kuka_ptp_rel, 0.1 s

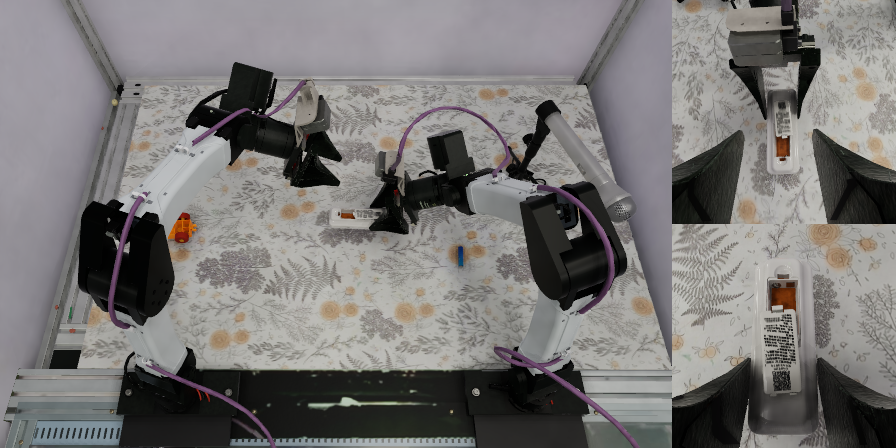R joints 20 106 59 -5 -58 -42, 328 -47 79, 2 91 -42, 100 -5 -7, 46. L joints -20 101 86 -34 65 46, 337 28 232, -5 -94 -34, -100 5 1, 49. Camera -184 21 976, 48 1 -88, 0 -100 -1

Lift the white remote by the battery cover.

R: PTP_REL {A1 0.06, A2 1.02, A3 -0.51, A4 1.39, A5 0.24, A6 -0.21}
R: GRIP(32.4)
L: GRIP(50.3)
